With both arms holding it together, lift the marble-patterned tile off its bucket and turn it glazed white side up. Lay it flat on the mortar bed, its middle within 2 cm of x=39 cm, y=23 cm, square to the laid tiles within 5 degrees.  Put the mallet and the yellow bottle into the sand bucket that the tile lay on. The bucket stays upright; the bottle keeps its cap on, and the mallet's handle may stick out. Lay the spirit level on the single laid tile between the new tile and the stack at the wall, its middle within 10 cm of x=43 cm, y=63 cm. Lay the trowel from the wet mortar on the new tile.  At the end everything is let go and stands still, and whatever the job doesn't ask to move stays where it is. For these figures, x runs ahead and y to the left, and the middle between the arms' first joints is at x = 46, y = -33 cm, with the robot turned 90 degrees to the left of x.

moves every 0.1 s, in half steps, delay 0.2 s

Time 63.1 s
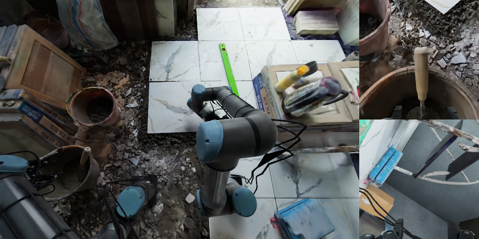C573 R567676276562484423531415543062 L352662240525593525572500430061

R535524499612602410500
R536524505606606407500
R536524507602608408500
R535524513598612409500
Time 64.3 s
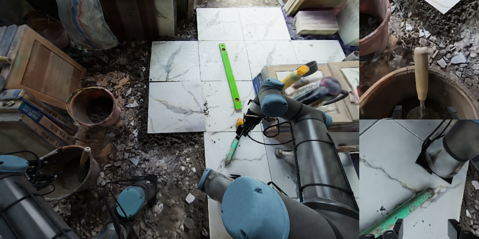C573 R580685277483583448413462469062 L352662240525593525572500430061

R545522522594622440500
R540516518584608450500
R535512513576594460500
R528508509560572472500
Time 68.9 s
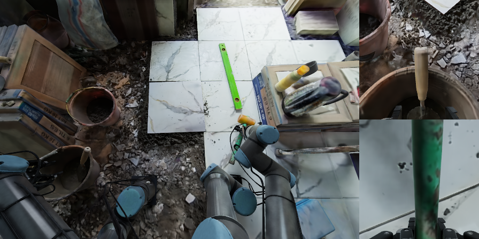C573 R590701291513596523408503540030 L352662240525593525572500430061

R284402564487382466490
R277412565489380464490
R273420566491382463490
R271424567492386463490
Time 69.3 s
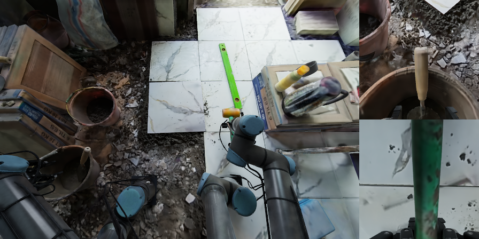C573 R568687298515596524401516497030 L352662240525593525572500430061

R269428567496390462490
R267430569497396464490
R265434570499400464490
R263436570501406465490
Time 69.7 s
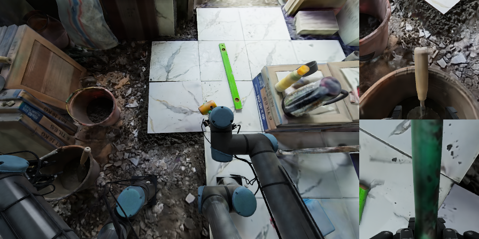C573 R541678306517594528418529451030 L352662240525593525572500430061

R261440569503410465490
R260444567503414465490
R260448565505416462490
R260450563505418462490
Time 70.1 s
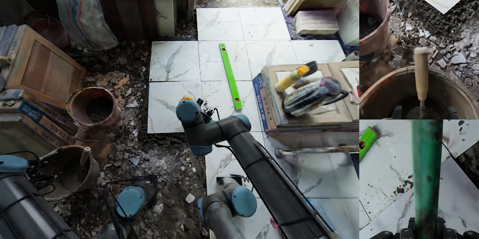C573 R513671314518592535449539424030 L352662240525593525572500430061

R260452563506420460490
R258454563508422460490
R258456563508422458490
R257458561510424457490
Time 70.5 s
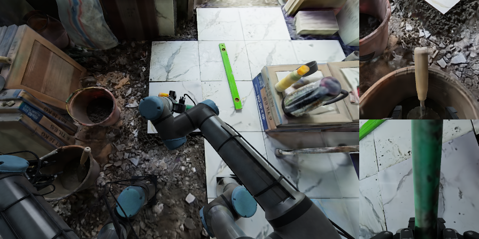C573 R485665322519588543484546413030 L352662240525593525572500430061

R257458561509424455490
R257460559511424455490
R257462559511424455490
R257462559513424454490
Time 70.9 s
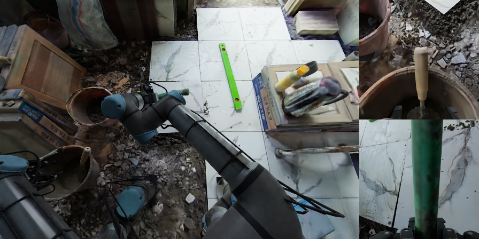C573 R456660330519583552521549415030 L352662240525593525572500430061

R256464557513422454490
R258466555515422454490
R255470551517420454490
R255472547519418453490
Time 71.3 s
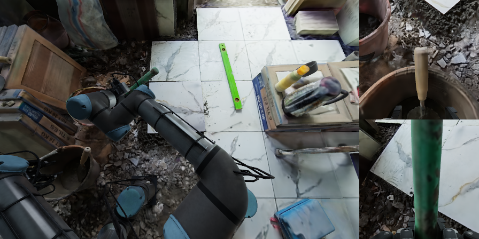C573 R427656338515577562555545430030 L352662240525593525572500430061

R253482542521414451490
R253492538523412451490
R280540534523422454490
R306586531523432461490
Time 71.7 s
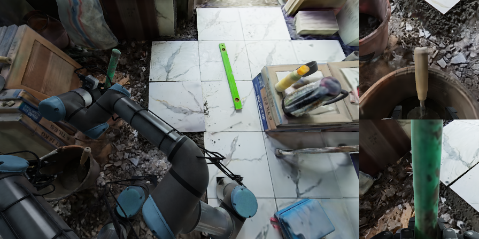C573 R397653344507570571583536457030 L352662240525593525572500430061

R356642527517452472490
R397684527511470484490
R429706524506484491490
R450714524503492495490
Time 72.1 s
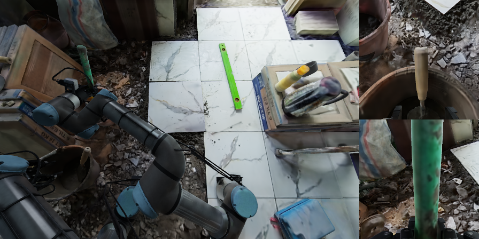C573 R373662348496563577596523486030 L352662240525593525572500430061

R465696519
R475674515
R484640509
R491614506
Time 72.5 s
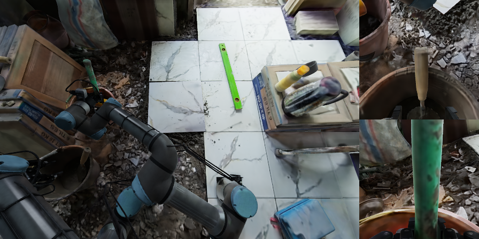C573 R366687351494562578598520491030 L352662240525593525572500430061

R495582503
R496560501
R498538500
R498522500
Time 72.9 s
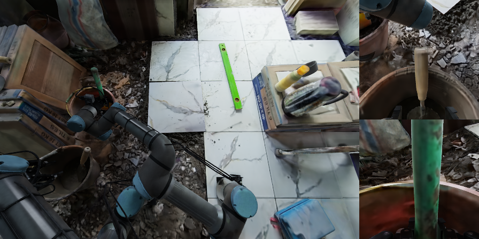C573 R365702352494562578598520491030 L352662240525593525572500430061

R498512500
R500506500
hold
hold
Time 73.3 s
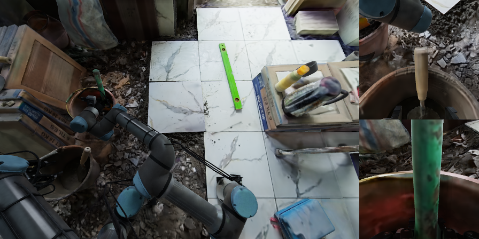C573 R365705352494562578598520491030 L352662240525593525572500430061

hold
hold
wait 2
R500496498500500502518
R500496498500500502518
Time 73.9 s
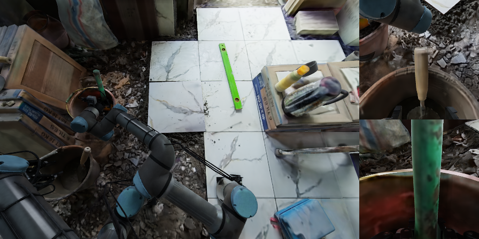C573 R365706352494562578598520492030 L352662240525593525572500430061

R500494498500500502518
R500492498500500500518
R500486490500500500517
R500482482
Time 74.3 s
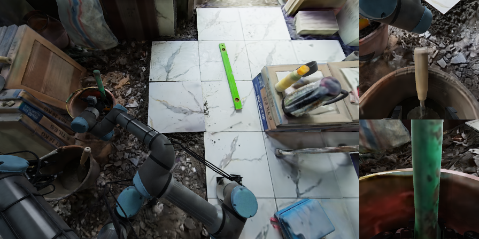C573 R365705352494562578598520492038 L352662240525593525572500430061

R502458461
R505434442
R506392427
R508358417
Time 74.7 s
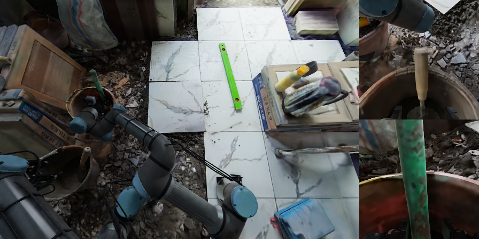C573 R365703350494562578598521492048 L352662240525593525572500430061

R522326416500504498500
R534302418500508498500
R590324451496522493500
R642350486494536489500
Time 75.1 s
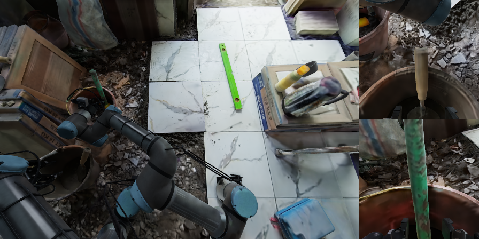C573 R366687341494562578598520491048 L352662240525593525572500430061

R690390521493548487500
R723420545493556485500
R742442557493558485500
R751454560493558485500
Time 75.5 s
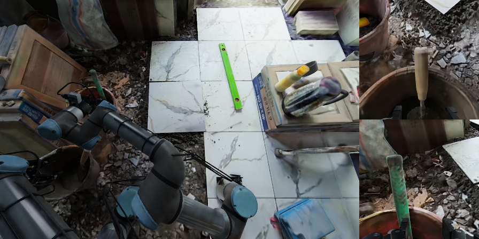C573 R380667337506563577596517479048 L352662240525593525572500430061

R757462558493556487535
R760466554491554487535
R761468548492552491535
R761472541490550492535
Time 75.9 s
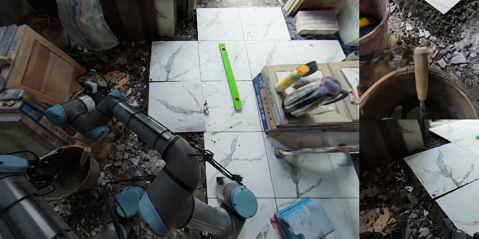C573 R409661345527565571589511456048 L352662240525593525572500430061

R762474535491548494526
R763476531489548496511
R765476528489548498500
R764478524489548498500
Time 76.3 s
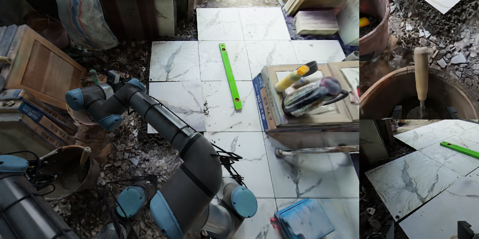C573 R440657350543566561578506438083 L352662240525593525572500430061

R764480522492548500500
R764480522491548498500
R763480520491548498500
R763478520491548498500
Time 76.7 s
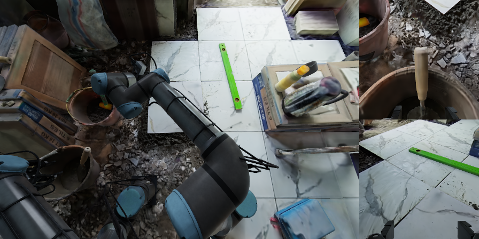C573 R472654354555568549564503423084 L352662240525593525572500430061

R763478520493548497500
R761478519494548499500
R760478517496548499500
R760478517496548499500
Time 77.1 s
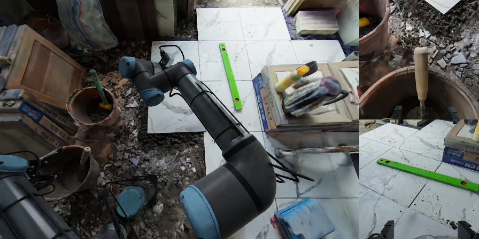C573 R504651357564569535548500412084 L352662240525593525572500430061

R762476515495548497500
R762476513495548497500
R763476510495548497500
R763476510497548496500
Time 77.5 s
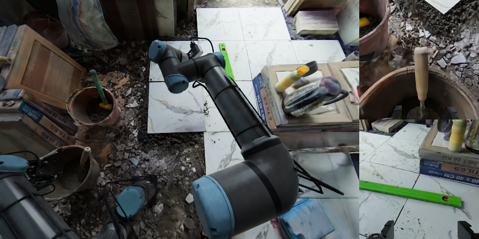C573 R535648359570569520529499404084 L352662240525593525572500430061

R763476508498546498500
R763474508500546498500
R762474506500544498500
R762474506500544498500
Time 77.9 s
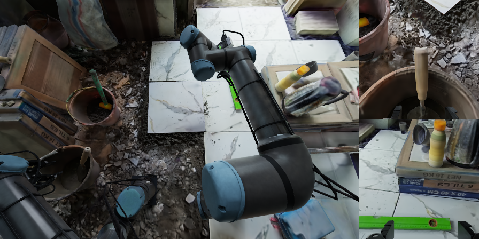C573 R566646361573568505510497401084 L352662240525593525572500430061

R760478505500542498500
R760478503502540498500
R737480501502536498500
R717482501504532497500
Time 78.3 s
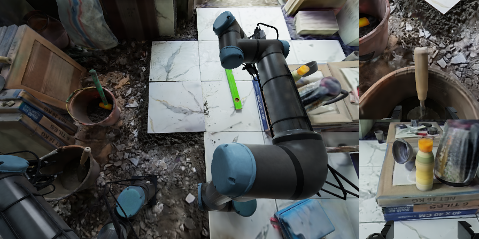C573 R597642362573568492491498400084 L352662240525593525572500430061

R669488501504524497500
R631490500502518498500
R586496501502512498500
R551498500500508498500
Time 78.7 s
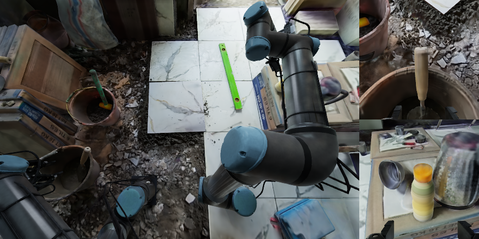C573 R623640362572567483478499402084 L352662240525593525572500430061

R529500500
R515502501
R508502500
R504502501
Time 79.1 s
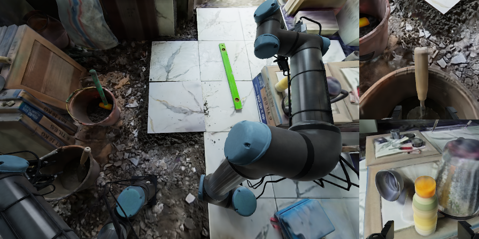C573 R631639362572567481474500403084 L352662240525593525572500430061

hold
hold
hold
hold
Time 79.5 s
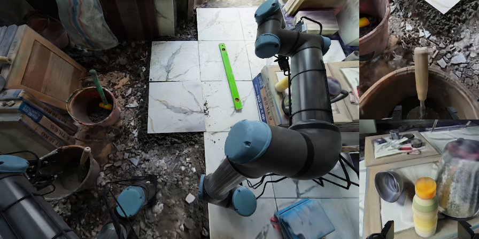C573 R632639362572567480474500404084 L352662240525593525572500430061

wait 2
R509510496
R520520490
R549546478
R573570467
R592586461
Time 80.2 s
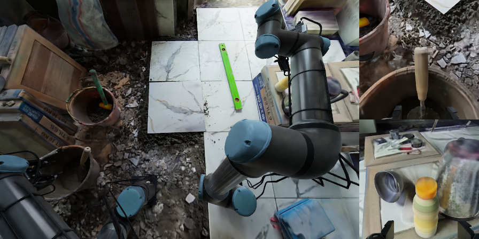C573 R633640361572567480474499404084 L352662240525593525572500430061

R604598461
R595590465
R584580471
R567566476
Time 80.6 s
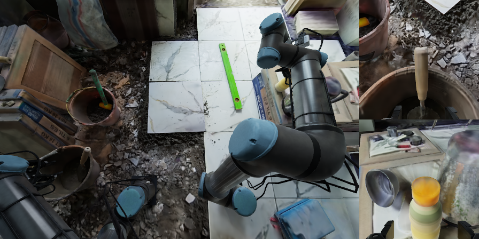C573 R643650358572567480474499404084 L352662240525593525572500430061

R554554483
R535536489500500502460
R521522492500500502460
R509512496500500502460
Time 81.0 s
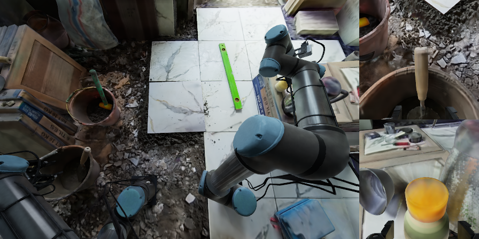C573 R652658355572567480474500404084 L352662240525593525572500430061

R504506497
R500504498500500500460
R498504498500500500460
R498504498500500500460
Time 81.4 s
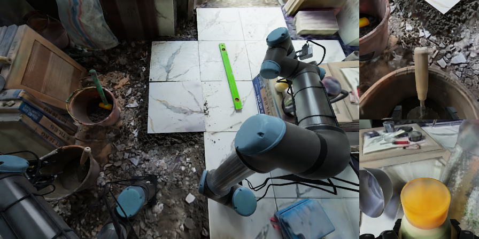C573 R654659354572567480474500404062 L352662240525593525572500430061

R498504498500500500460
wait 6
R498488500
R498474498
R490440502
R482408504
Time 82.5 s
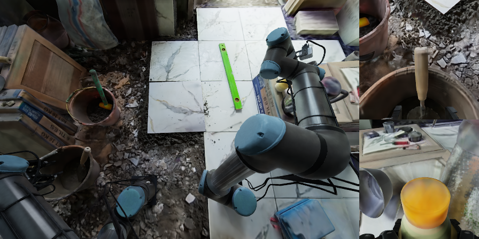C573 R654659354572567480473500404062 L352662240525593525572500430061

R445372511502492500490
R409350514502486500490
R344356517500468500490
R291370518500454500490
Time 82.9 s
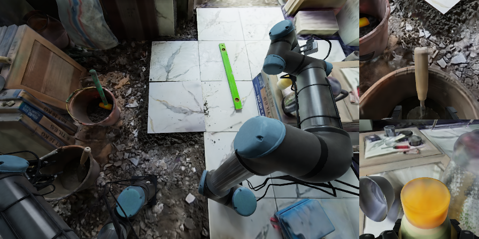C573 R651650355572567480474499403062 L352662240525593525572500430061

R245398512500436500490
R216424506500426502490
R200448499500416502490
R192462493500410502490
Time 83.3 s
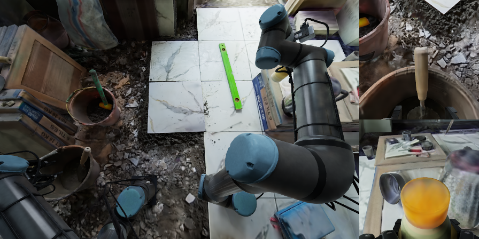C573 R629635357574567493491499400062 L352662240525593525572500430061

R189474487500406500490
R187480484502404500490
R184486482502400500490
R184488482502400500490
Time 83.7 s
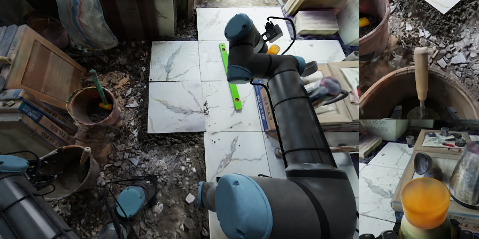C573 R593629357571568519527499404062 L352662240525593525572500430061

R184490480502398500490
R181490478502398500490
R181492475502396500490
R180492473502396500490
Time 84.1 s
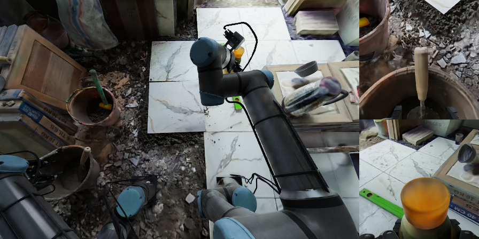C573 R555628356557567547564500423062 L352662240525593525572500430061

R181494468502396500490
R181496464500396500490
R182502460500396500490
R181508458500396500490
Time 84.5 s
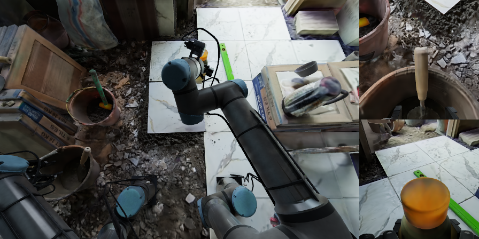C573 R517627353532567567590500456062 L352662240525593525572500430060

R181508456500396502490
R180512452500396502490
R182516450500394502490
R181520448502394502490
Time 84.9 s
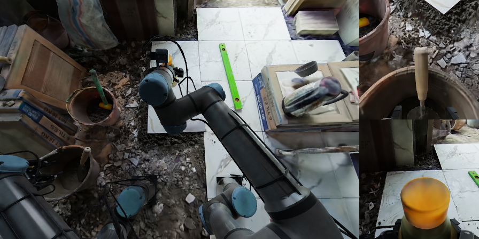C573 R479628349501568574600500498062 L352662240525593525572500430060

R183522446502392502490
R185524443502392502490
R186528441502392500490
R186530439502392500490
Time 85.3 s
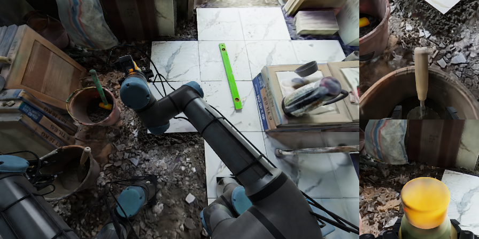C573 R441631344469568567591501541062 L352662240525593525572500430060

R189536434502392500490
R190542432502392500490
R197554424500392500490
R202566417500392502490
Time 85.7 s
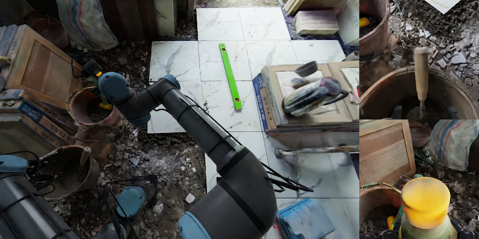C573 R403635337443568547564500577062 L352662240525593525572500430060

R226604414500398502490
R246638412501406504490
R306690437501432504490
R356734464501454504490
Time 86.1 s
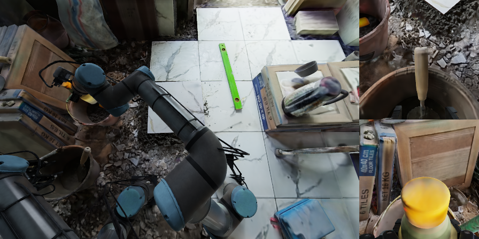C573 R367643329429568518525500597062 L352662240525593525572500430060

R403746487500474502490
R433746501500486502490
R454714505500494502490
R469684506
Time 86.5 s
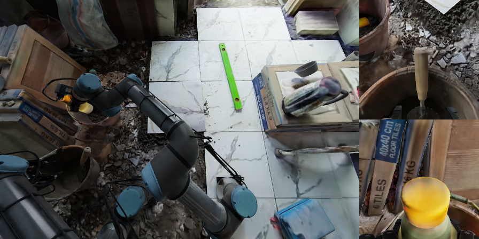C573 R348669323426567501502500600062 L352662240525593525572500430060

R480646502
R488618500
R494586499
R495564497
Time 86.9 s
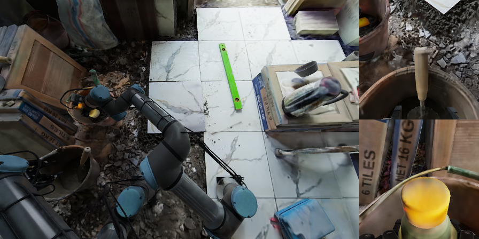C573 R343692324426567500501500600062 L352662240525593525572500430060

R497542496
R499526496
R499514496
R499508496
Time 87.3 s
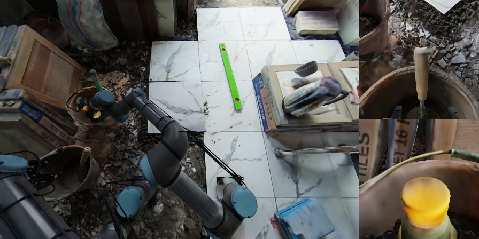C573 R343701325425567500501500600062 L352662240525593525572500430060

R499504496
hold
hold
hold
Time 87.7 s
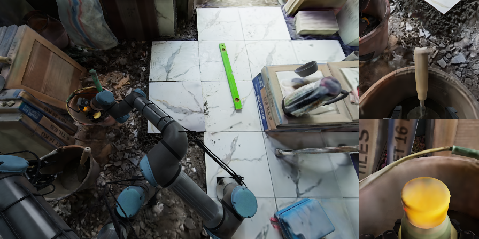C573 R343702324425567500500500600062 L352662240525593525572500430060

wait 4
R500498502500500500517 L507514505500498500500
R502498502500500500517 L512528510500496500500
R502498502500500500517 L527564523500490498500
R502498502500500500517 L542594534500486500500
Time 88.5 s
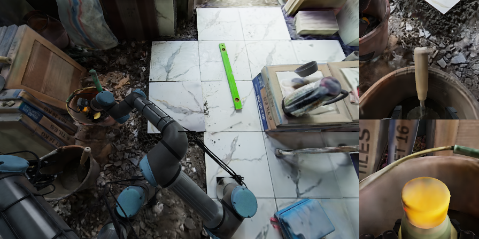C573 R342702324425566500500500600062 L352663240525593525572500431060

R511488502500500500517 L547620542500488500500
R519478502 L548636543500492500500
R539448502 L540626539
R555424501 L535612534
